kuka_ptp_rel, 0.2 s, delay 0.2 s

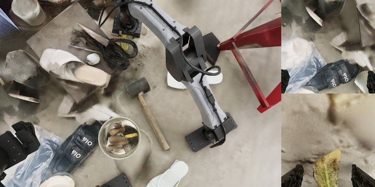R joints 8 147 135 -73 -7 45, 505 -134 32, 6 14 -99, -59 -79 -15, 60. L joints 12 77 100 -85 7 10, 275 271 317, 48 -2 -88, -1 -100 1, 94. Camera 147 -1 782, 15 -9 -99, -49 -87 0

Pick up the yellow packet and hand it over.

R: PTP_REL {A1 -0.01, A2 0.01, A3 -0.30, A4 0.09, A5 -0.12, A6 -0.05}
R: GRIP(60.2)
